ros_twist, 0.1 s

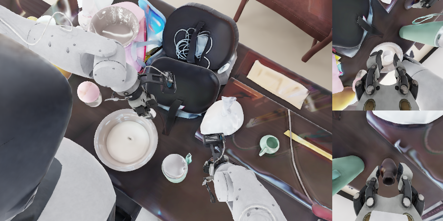R 340 -289 74, 27 23 -93, 64 -77 0, 49. L 337 -21 225, 1 -40 -91, -74 -62 27, 28. Camera 151 -205 1007, 27 17 -95, 55 -84 0

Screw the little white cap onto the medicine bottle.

right_twist: {linear: {x: 0.002, y: -0.001, z: -0.029}, angular: {x: 0.00, y: 0.00, z: 0.00}}
right_gripper: {position: 0.006}
left_twist: {linear: {x: 0.090, y: -0.107, z: 0.074}, angular: {x: -0.19, y: 0.01, z: 0.39}}
left_gripper: {position: 0.000}
